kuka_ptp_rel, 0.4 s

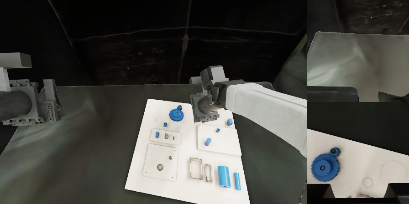R joints 4 102 69 -32 0 2, 376 -224 44, 43 3 -90, 4 -100 -1, 29. L joints -1 73 72 -43 -1 1, 334 249 215, 73 1 -69, -1 -100 -2, 74. Camera 86 -31 546, 63 -3 -78, -7 -100 -2

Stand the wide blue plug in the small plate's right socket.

R: PTP_REL {A1 -6.69, A2 -6.29, A3 -8.45, A4 6.26, A5 -0.99, A6 -0.87}
R: GRIP(26.4)
